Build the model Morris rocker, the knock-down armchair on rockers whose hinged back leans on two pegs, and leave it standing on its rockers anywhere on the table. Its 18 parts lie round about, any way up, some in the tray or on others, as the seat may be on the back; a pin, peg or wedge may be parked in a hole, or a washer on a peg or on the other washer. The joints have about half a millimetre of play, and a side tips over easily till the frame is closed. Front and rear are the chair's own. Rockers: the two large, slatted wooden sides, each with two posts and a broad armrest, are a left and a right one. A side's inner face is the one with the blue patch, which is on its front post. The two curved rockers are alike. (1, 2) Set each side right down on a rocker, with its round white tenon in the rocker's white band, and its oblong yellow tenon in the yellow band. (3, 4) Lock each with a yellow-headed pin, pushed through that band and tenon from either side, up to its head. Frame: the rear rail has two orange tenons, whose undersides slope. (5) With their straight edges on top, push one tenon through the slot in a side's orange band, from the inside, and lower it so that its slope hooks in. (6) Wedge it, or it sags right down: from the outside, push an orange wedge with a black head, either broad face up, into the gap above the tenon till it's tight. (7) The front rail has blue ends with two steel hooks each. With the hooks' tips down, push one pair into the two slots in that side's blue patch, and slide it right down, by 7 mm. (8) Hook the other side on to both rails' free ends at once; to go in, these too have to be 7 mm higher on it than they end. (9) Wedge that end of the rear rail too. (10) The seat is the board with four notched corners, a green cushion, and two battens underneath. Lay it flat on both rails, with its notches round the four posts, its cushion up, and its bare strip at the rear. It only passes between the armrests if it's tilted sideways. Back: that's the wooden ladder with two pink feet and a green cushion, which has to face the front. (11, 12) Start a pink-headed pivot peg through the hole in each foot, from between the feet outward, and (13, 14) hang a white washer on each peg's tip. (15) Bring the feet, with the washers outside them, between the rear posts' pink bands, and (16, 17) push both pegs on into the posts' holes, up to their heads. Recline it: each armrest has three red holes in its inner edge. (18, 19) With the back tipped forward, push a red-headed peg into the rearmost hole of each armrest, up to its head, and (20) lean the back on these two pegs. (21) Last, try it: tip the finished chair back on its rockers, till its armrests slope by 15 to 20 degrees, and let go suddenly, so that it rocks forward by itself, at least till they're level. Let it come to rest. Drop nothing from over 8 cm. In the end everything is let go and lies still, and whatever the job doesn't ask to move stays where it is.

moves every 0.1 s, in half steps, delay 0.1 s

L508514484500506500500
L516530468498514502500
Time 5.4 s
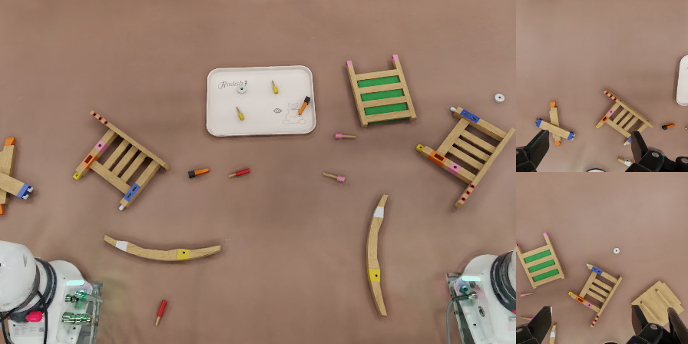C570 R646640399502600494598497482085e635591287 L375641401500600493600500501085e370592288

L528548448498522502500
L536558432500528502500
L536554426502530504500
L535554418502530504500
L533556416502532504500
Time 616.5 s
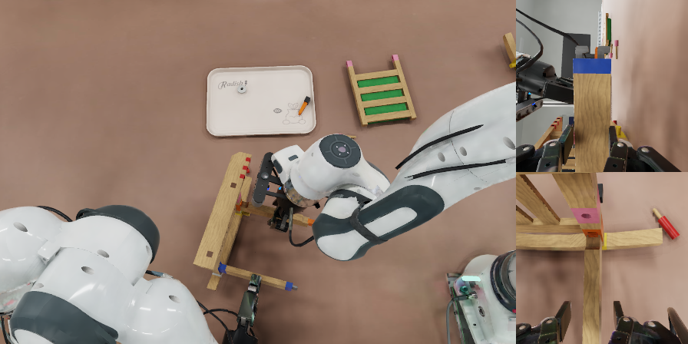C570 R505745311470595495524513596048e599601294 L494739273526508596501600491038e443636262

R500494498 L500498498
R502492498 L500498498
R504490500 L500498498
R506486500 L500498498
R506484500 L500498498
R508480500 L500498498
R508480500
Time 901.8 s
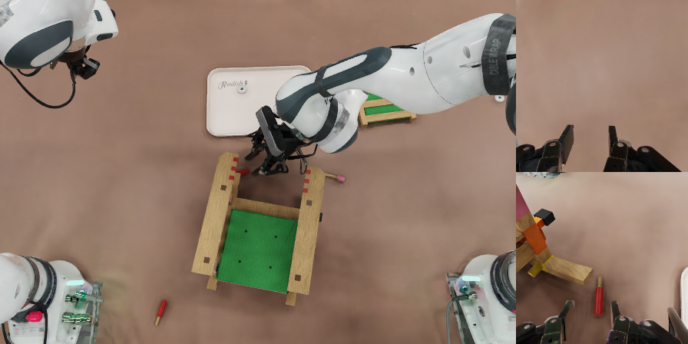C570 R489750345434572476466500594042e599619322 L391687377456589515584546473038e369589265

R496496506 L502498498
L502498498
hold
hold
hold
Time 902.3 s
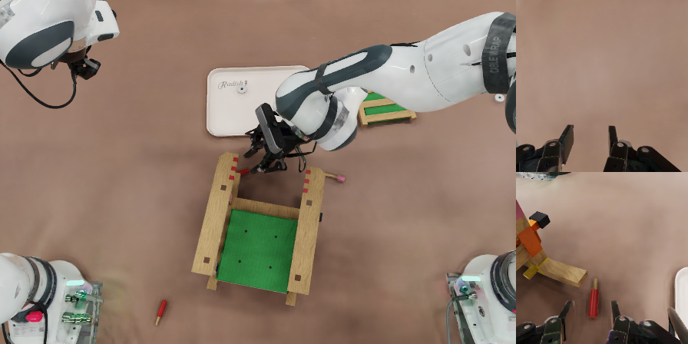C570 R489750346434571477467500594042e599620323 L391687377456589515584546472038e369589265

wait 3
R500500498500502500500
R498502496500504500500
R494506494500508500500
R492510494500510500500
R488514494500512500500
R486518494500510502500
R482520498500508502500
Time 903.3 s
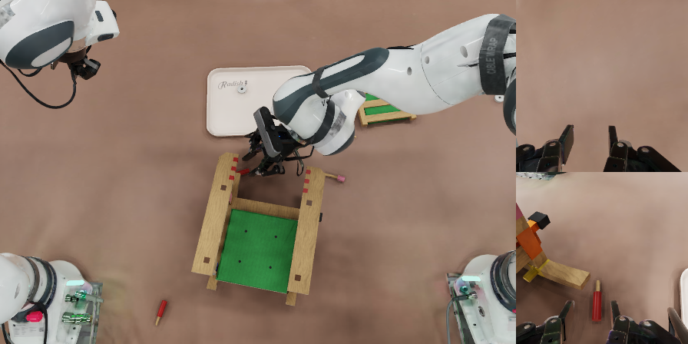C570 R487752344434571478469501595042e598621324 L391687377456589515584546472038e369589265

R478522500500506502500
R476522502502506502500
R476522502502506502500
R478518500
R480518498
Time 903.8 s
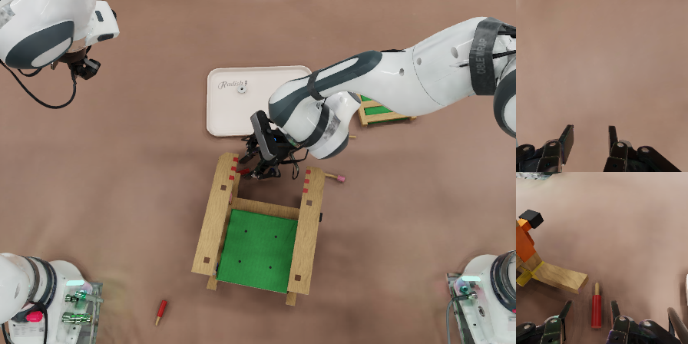C570 R485755344433571478470502596042e597624326 L391687377456589515584546472038e369589265

R480518498
R484514498
R484512498
R486512498
R488510498
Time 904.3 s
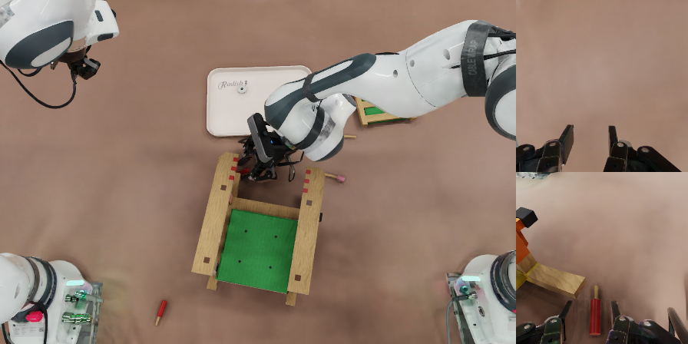C570 R483757343432570478471502596042e596627327 L391687377456589515584546473038e369589265

R488510498
R490508498
R492506500
R494504500
R494504500
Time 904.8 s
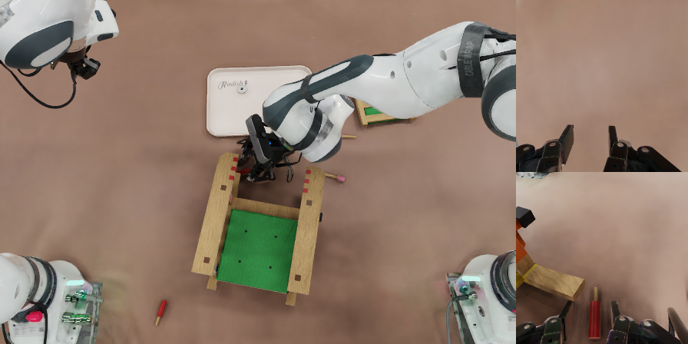C570 R482757343432570478471501596042e595628327 L391687377456589515584546473038e369589265

R496504500
R498504500
R500504502
R502504504
R504502504
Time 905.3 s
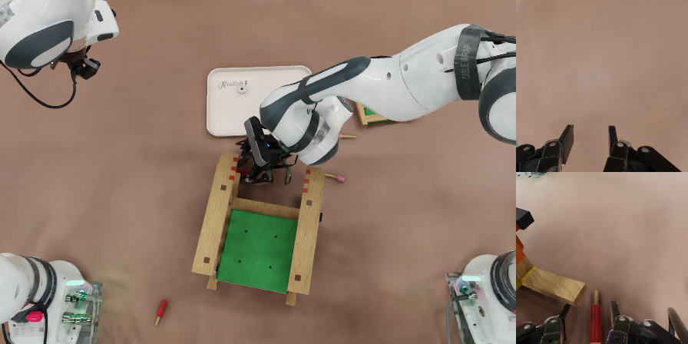C570 R481758343432571480472500596042e594628326 L391687377456589515584546473038e369589265

R502502504
hold
hold
hold
R498498496
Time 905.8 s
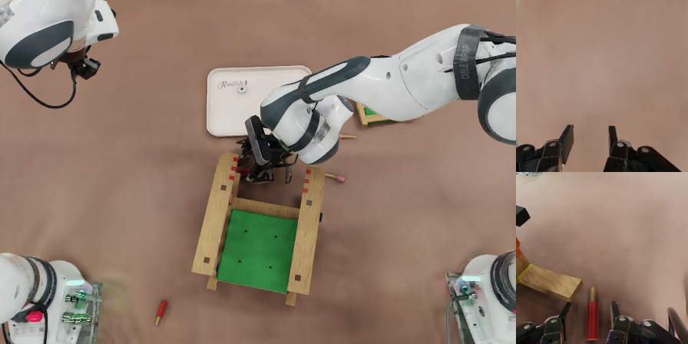C570 R481758343432571481472500596042e594628326 L391687377456589515584546473038e369589265

hold
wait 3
R500498500500500500460
R500498500500500500460
R502498500500500500460
R502498500500500500473
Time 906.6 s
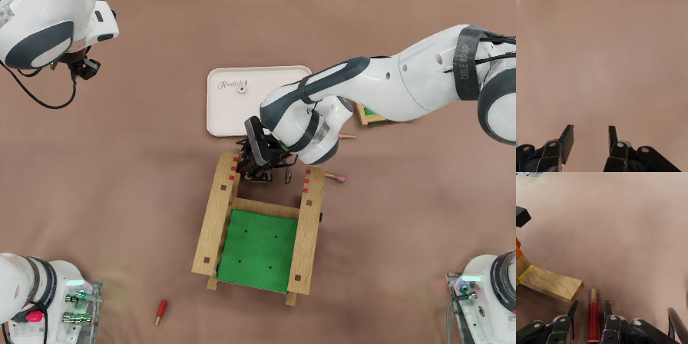C570 R481758343432571481472500596013e593628326 L391687377456589515584546473038e369589265

R502498500500500500487
R502498500500500500489
R502498500500500500489
R502498500500500500489
R502498498
R502498498
R502498500
R502498500
R502498500
R502498498
R502498500
R502498500
R502496502
R502492504
R502484512
R502476522
R500464538
R496454550
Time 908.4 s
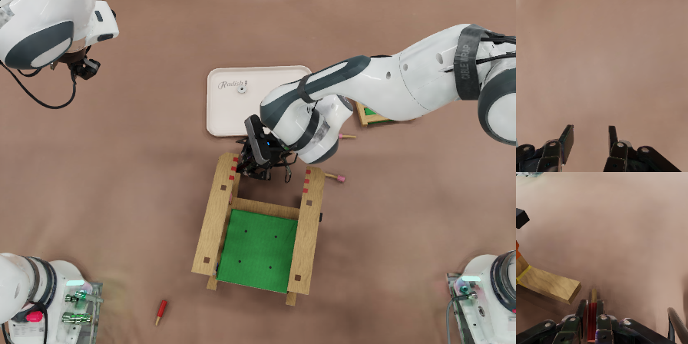C570 R481757345431570481473499596011e593627326 L391687377456589515584546473038e369589265

R476456552
R458462548
R432476534
R412492519
R414502509500498494490
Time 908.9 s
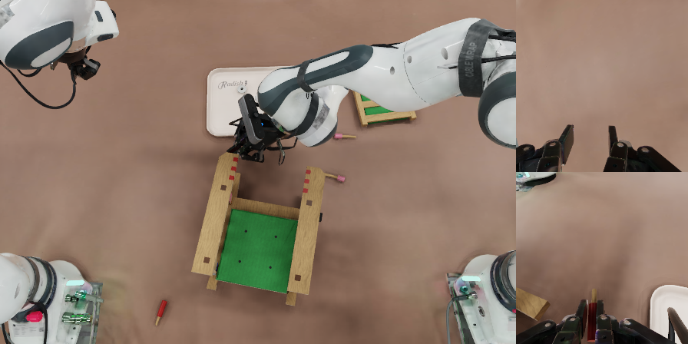C570 R474748354431569481473499596011e591627324 L391687377456589515584546473038e369589265

R406516507
R406526509
R418530513
R424534516
R434536516
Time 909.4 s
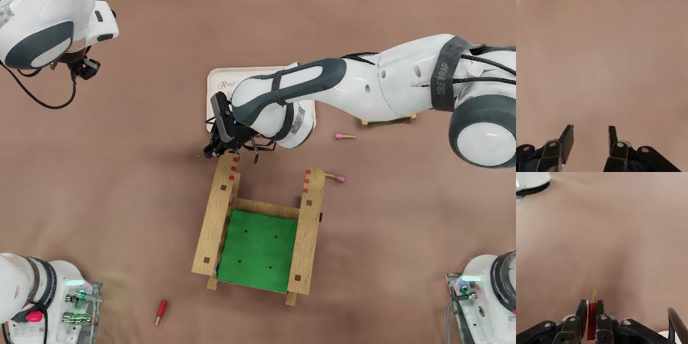C570 R459748354431570481472499596011e583632321 L391687377456589515584546473038e369589265

R448532514
R460536512
R470538508
R480534506
R484536504
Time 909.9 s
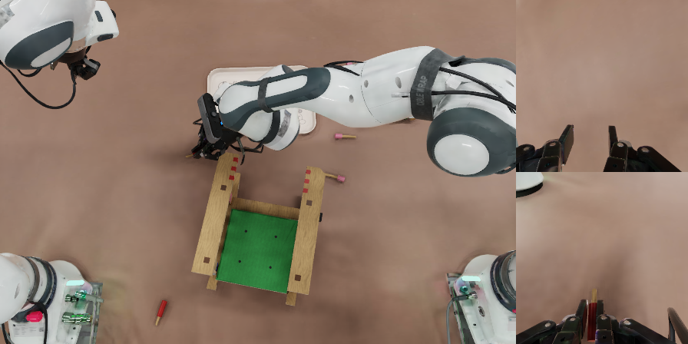C570 R453751354431570481472499596011e579638321 L391687377456589515584546473038e369589265

R486536504
R486534504
R486534504
R488534504
R490534504
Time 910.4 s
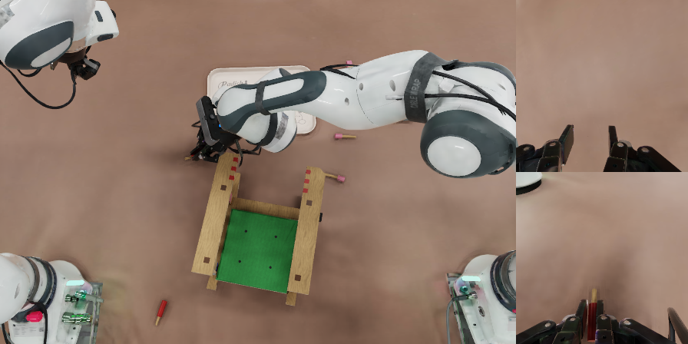C570 R452753354431569480472500596011e578641321 L391687377456589515584546473038e369589265

R490532506
R492530506
R492528508
R492524506
R492522506
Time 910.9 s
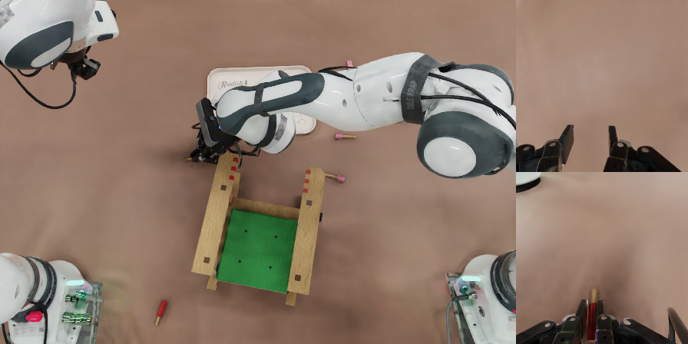C570 R451755354431569480472500596011e577642321 L391687377456589515584546473038e369589265

R492522506
R494520506
R494520506
R494514504
R496508504
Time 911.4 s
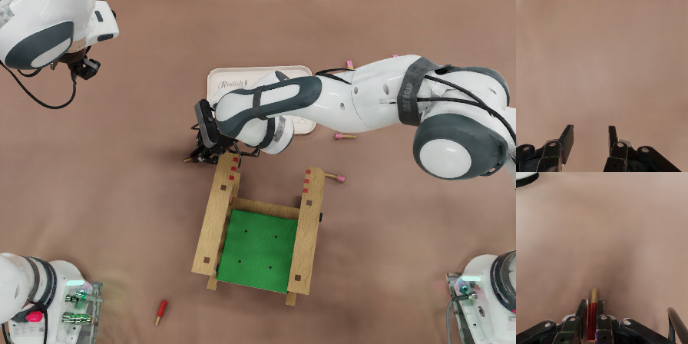C570 R451758354432571480472500596011e576644321 L391687377456589515584546473038e369589265

hold
hold
R504500500
R504500500
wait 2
R504500498
R504500498
R504500498
R504500498
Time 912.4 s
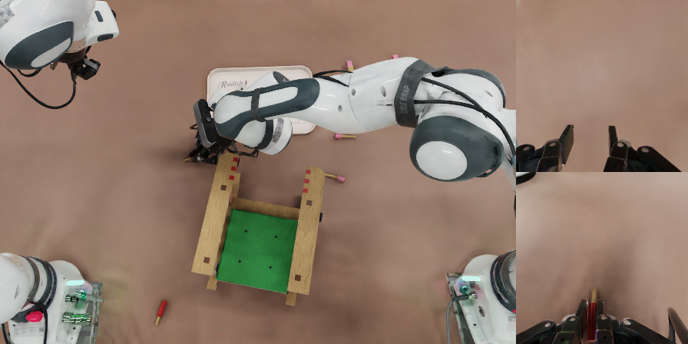C570 R450758355432571481472500596011e576645321 L391687377456589515584546473038e369589265

R504500498500500500517
R504500498500500500517
R504498498500500500517
R506496496500500500509
R506494498
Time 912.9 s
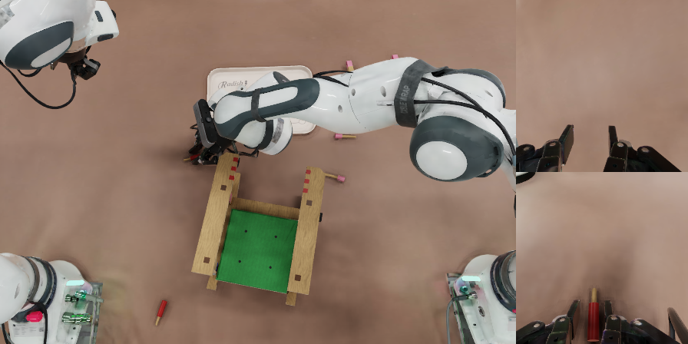C570 R450758355432571481473500596028e576645321 L391687377456589515584546473038e369589265

R508490498
R510488498
R512486500
R514484500
R516482500
R520478500
R524474500
R534462500
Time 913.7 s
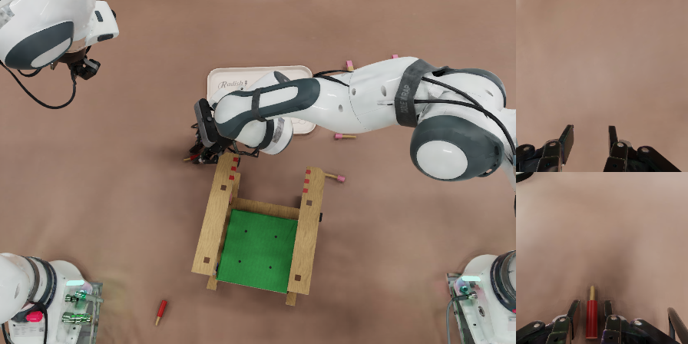C570 R451758356432571482473499596028e576644321 L391687377456589515584546473038e369589265

R540452502
R558434508496504498500
R572422514494508494500
R584420523488516490500
R594424527486524486500
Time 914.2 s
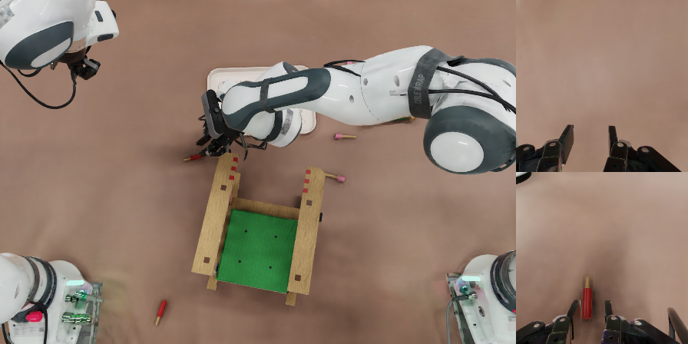C570 R458751361433573484478501597028e580637321 L391687377456589515584546473038e369589265

R586438521486522486500
R590450521484524482500
R590460523482526480500
R582468519484524482500
R584470523484526480500
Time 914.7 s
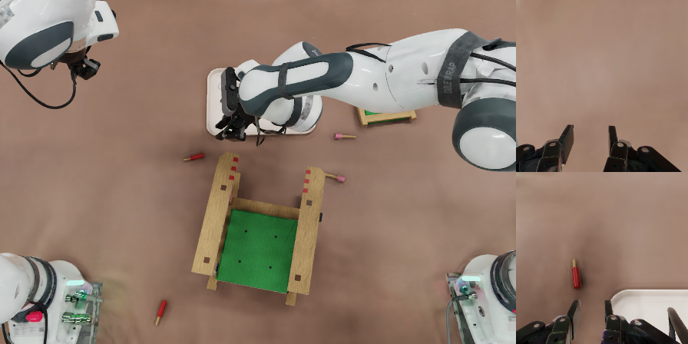C570 R472744369438578490496510599028e586626319 L391687377456589515584546473038e369589265

R584470525484528480500
R574472518486524482500
R578474521484524480500
R582474523484526478500
R572478518484524482500
